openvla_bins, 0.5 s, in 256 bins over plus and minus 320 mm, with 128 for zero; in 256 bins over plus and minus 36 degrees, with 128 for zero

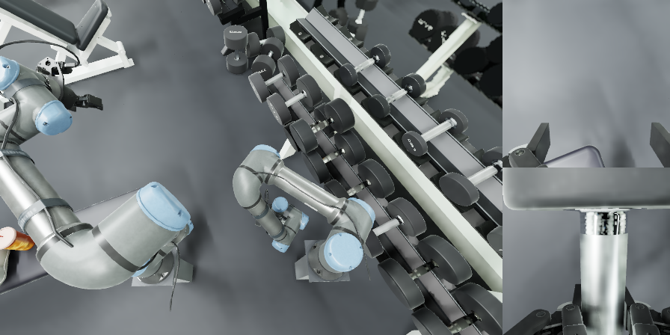R 146 328 1469, 0 48 88, 30 -84 46, 33. L -568 -208 848, -1 1 100, 100 -6 1, 87. Camera 1574, 0 -47 -88

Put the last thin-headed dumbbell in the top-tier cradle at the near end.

125 102 94 123 133 133 0 128 128 128 128 128 128 255
